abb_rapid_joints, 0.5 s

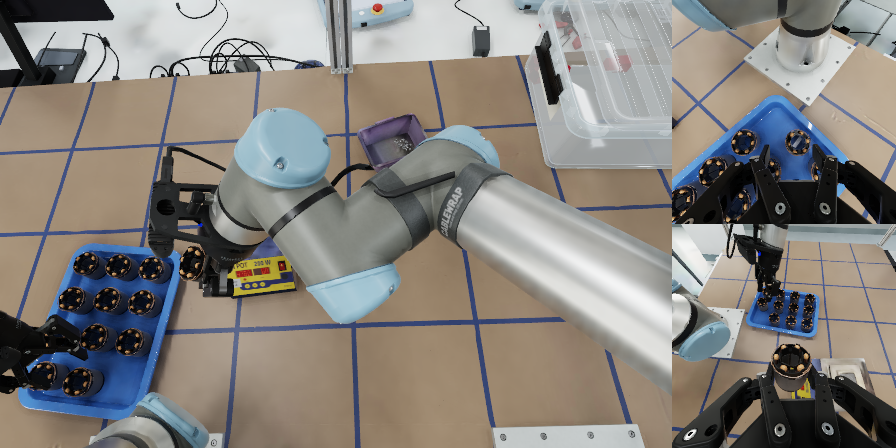R joints 127 -77 97 -128 -63 -54, 360 207 264, -5 53 -85, 100 9 0, 51. L joints -36 -81 -133 -77 95 194, 238 514 95, -28 -25 -93, -63 77 -1, 70. Camera 179 -8 793, 41 4 -91, -3 -100 -6
T_ROB_R: MoveAbsJ [126.9,-77.1,97.2,-128.4,-63.2,-54.1], vmax, fine, tool0;
T_ROB_R: g_MoveTo 50.7;
T_ROB_L: MoveAbsJ [-35.6,-81.1,-132.9,-77.3,94.7,193.6], vmax, fine, tool0;
T_ROB_L: g_MoveTo 69.7;

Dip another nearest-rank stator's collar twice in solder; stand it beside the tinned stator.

T_ROB_R: g_MoveTo 11.2;
T_ROB_L: MoveAbsJ [-35.0,-81.5,-133.5,-75.7,96.2,195.9], vmax, fine, tool0;
T_ROB_L: g_MoveTo 69.8;
